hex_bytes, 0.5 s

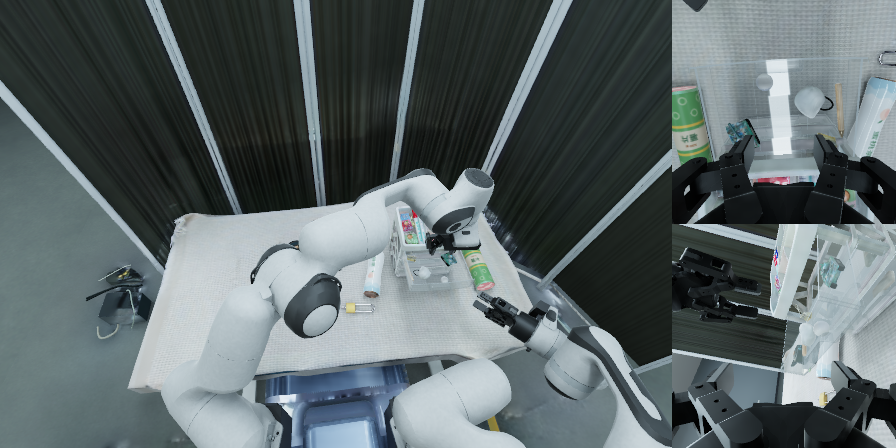R 403 874 412, -74 6 67, 20 97 14, 85. L 312 819 553, -1 100 6, -100 -1 -2, 53. Camera 1078, -2 77 63, 100 3 0

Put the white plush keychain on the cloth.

9166485EC6C88768AA0057F58068067F97F77FB61B
